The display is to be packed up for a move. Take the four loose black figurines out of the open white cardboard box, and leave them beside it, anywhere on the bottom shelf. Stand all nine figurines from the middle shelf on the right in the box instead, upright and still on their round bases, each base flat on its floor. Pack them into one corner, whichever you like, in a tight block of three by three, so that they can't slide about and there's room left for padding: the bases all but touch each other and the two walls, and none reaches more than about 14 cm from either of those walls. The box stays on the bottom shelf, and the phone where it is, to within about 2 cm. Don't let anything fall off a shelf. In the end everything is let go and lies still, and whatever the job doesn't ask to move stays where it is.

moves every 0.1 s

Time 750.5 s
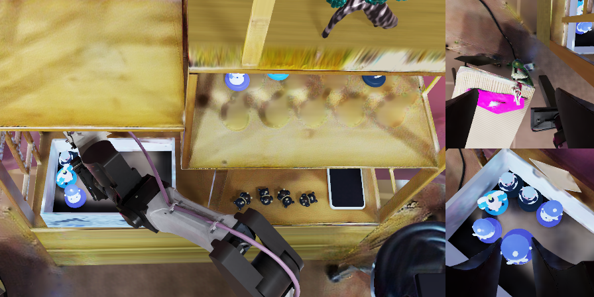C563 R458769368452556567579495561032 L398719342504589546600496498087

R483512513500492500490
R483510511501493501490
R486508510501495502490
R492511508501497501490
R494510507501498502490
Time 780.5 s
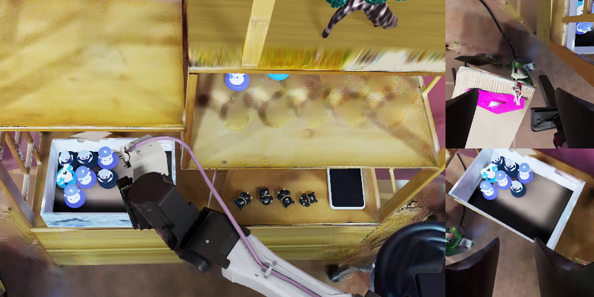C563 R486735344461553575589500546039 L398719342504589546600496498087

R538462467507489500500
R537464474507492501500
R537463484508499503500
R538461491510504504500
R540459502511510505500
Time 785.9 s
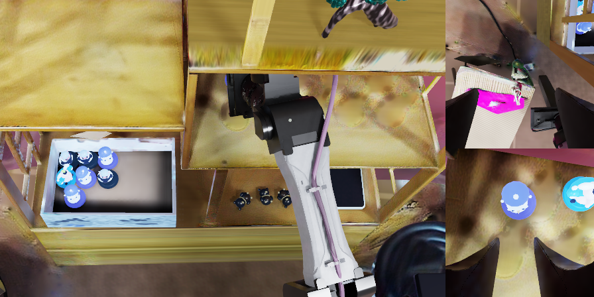C563 R531709383493562578599494514042 L398719342504589546600496498087

R498501512499500500515
R496501521500500500509
R494503527
R495506527
R495505525
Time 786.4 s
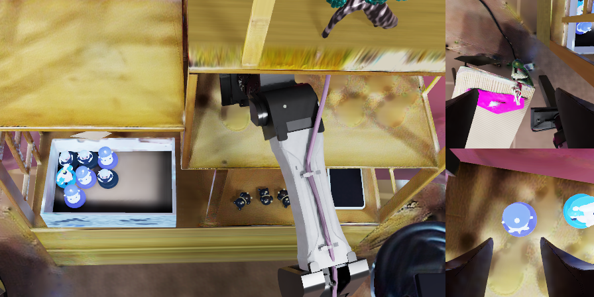C563 R529709390493562578599494514054 L398719342504589546600496498087

R496503521
R497502518
R498503516
R498504515
R498505515
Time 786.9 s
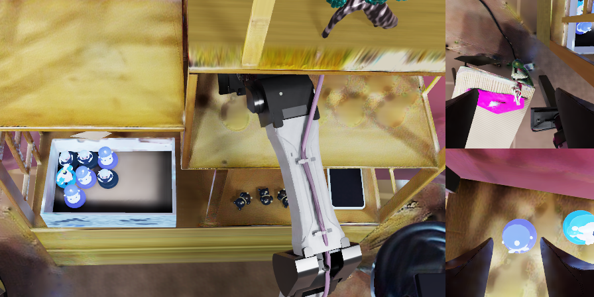C563 R528709394493561579599494514054 L398719342504589546600496498087

R498505515
R498505513
R499505510
R499505507
R499504507
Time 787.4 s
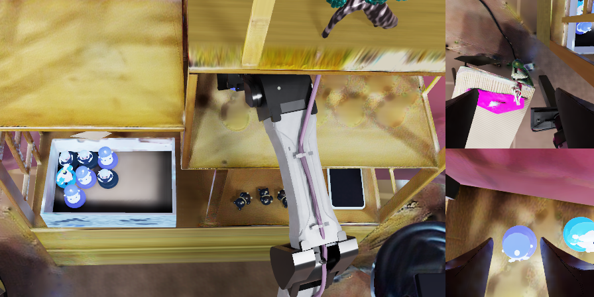C563 R528709396493562578599494514054 L398719342504589546600496498087

R499504507
R499505505
R500504503
hold
hold
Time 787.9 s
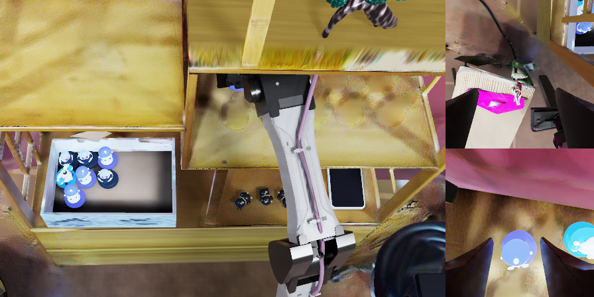C563 R527710398493562578599494514054 L398719342504589546600496498087

hold
hold
R500500500499500500460
R500500500499500500460
R499500501500500500477
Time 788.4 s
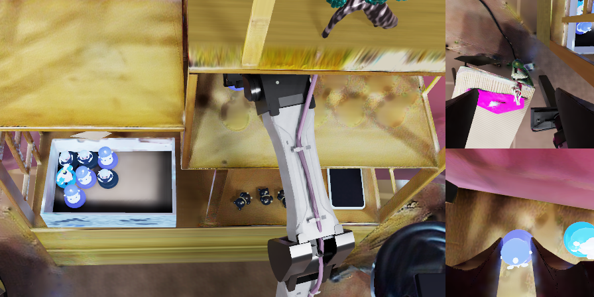C563 R527710398493563577599494514031 L398719342504589546600496498087

R500500500500500500483
R500500500500500500483
R500500500500500500483
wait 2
R499496502501500501490
R499493504503500501490
R499491504
R499491503
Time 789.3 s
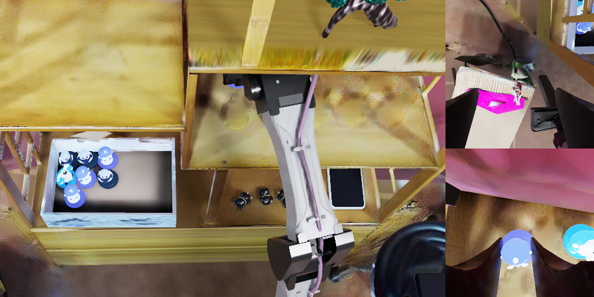C563 R527708399492562578599494514031 L398719342504589546600496498087

R502495488499500500490
R505502471495500499490
R506503466495500499490
R505495458501499500490
R503494453504499501490
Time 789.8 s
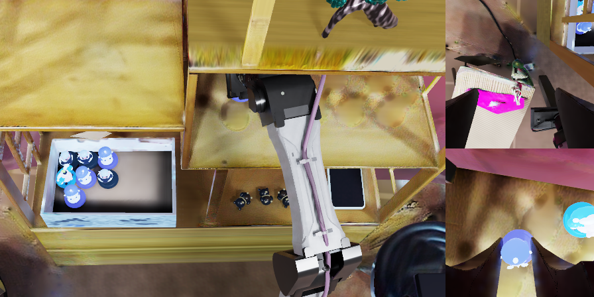C563 R530710390493564576599494515031 L398719342504589546600496498087

R500490451510498502490
R495486452516497504490
R492484451518496504490
R493485450518496504490
R495489459515498503490
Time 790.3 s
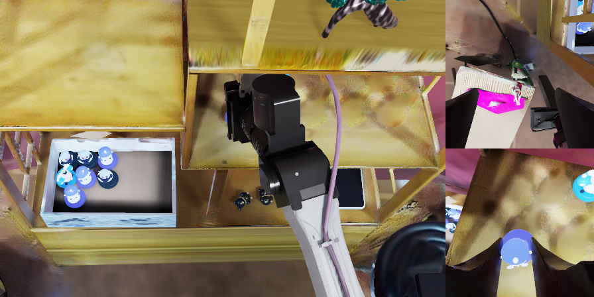C563 R527704374484546587598496520031 L398719342504589546600496498087

R494493461513498503490
R492497460512498504490
R491498458513497504490
R490497457512498505490
R489499458511498505490
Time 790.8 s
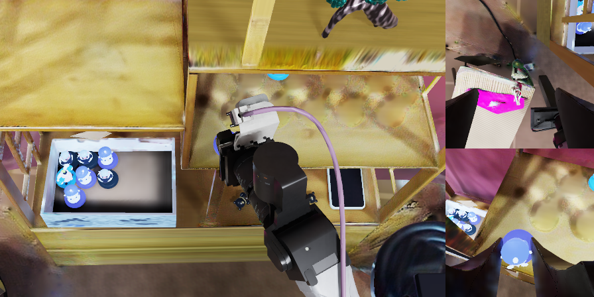C563 R521699355472525593596497529031 L398719342504589546600496498087

R489503460510498505490
R489509464507499504490
R488512466505501503490
R489517473502504501490
R491521480499507499490
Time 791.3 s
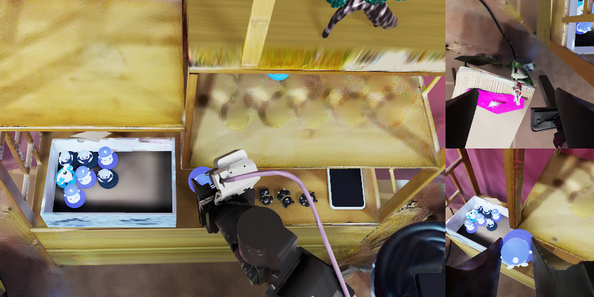C563 R512702339462516591592497539031 L398719342504589546600496498087

R493528490495510498490
R492534495491512497490
R488542500488510495490
R483545502486507495490
R481543501486504496490
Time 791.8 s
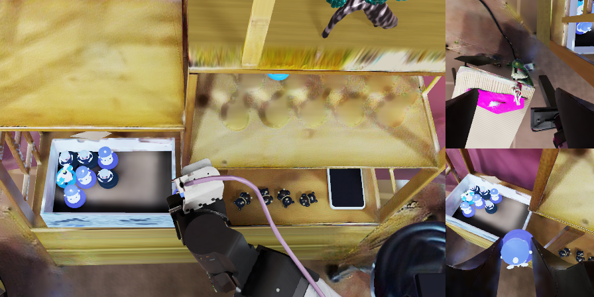C563 R505716337470531590594492534031 L398719342504589546600496498087

R478540501487500497490
R474535502487496498490
R472535502487494498490
R469532505488492499490
R468527508489491500490
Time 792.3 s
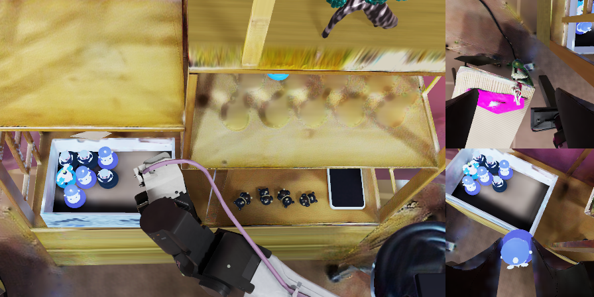C563 R495731339469547583591490540031 L398719342504589546600496498087

R467524509489490500490
R465520511491487499490
R463516513492485499490
R464515514493485499490
R464515515494484499490
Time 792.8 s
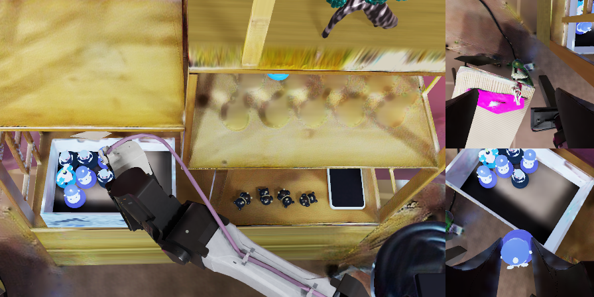C563 R481744346461562569584492554031 L398719342504589546600496498087

R464514515495483499490
R464513516496482499490
R463514517496481498490
R463515517496480498490
R467514515497481498490
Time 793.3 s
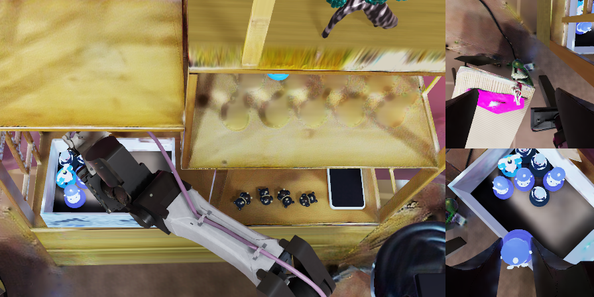C563 R466753354452569555571493570031 L398719342504589546600496498087

R470516514497480498490
R470518514498479497490
R476516511498482498490
R482518507498482497490
R486518505498482498490
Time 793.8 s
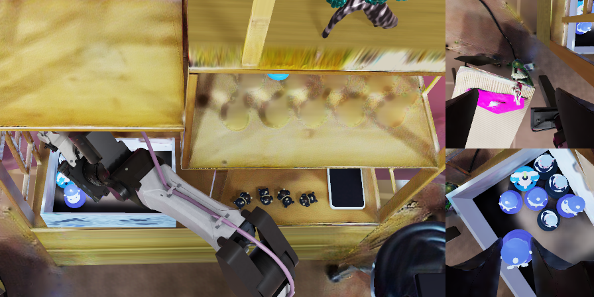C563 R457762359445574540553494584031 L398719342504589546600496498087

R492518502498482498490
R500521497498482498490
R501524494500479502490
R499525493501477504490
R501526490499481503490
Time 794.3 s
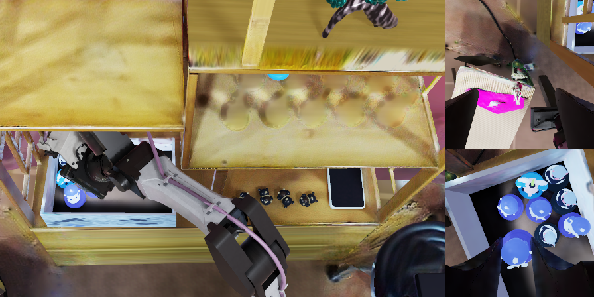C563 R455769361437572528534494594031 L398719342504589546600496498087

R501528489498487501490
R499526490499491501490
R500525492498494500490
R501524492498496499490
R502522493498497499490
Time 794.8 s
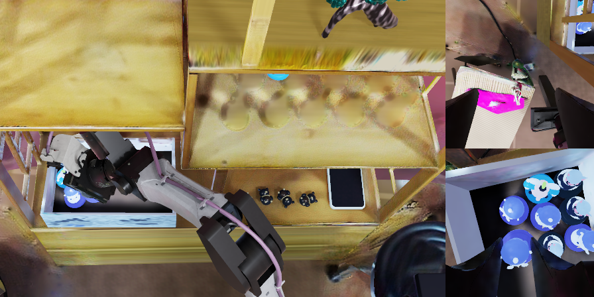C563 R454776360433571523525493597031 L398719342504589546600496498087

R503520493498497499490
R503519493498497499490
R502520493497497499490
R503519493497498499490
R503516493497498499490
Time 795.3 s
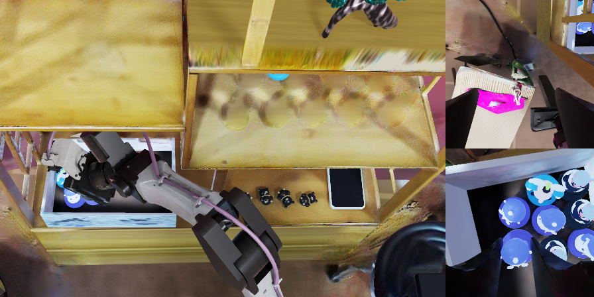C563 R453779360432570521523493597031 L398719342504589546600496498087

R504513493
R504511494
R504511494
R504511494
R504511494
